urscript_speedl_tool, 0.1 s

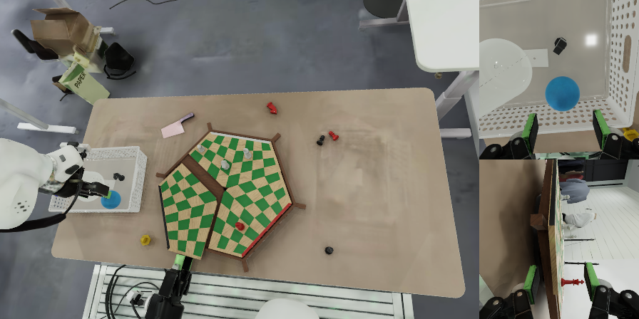R -309 792 17, 23 5 97, 1 -100 5, 55. L -585 751 201, 0 100 0, 100 0 -8, 67. Camera 853, -18 92 35, 98 19 0

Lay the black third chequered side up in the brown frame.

speedl(in_tool([-0.008, 0.079, -0.109, 0.03, -0.01, 0.02]), a=5) # right
rq_move(85) # right
speedl(in_tool([0.000, 0.000, 0.000, 0.00, 0.00, 0.00]), a=5) # left
rq_move(47) # left
